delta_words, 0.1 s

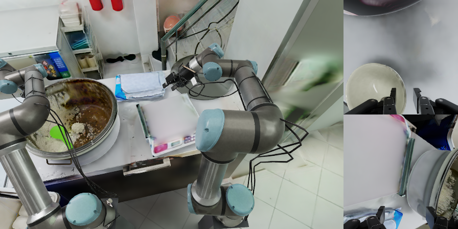R -12 814 729, -72 69 -10, -62 -69 -38, 69. L -826 1025 840, 15 98 14, -72 21 -66, 31. Camera 1081, 1 82 57, 100 -1 0

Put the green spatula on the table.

R right 0 L right 3 up 45 near 6 tipaway 0 open 23
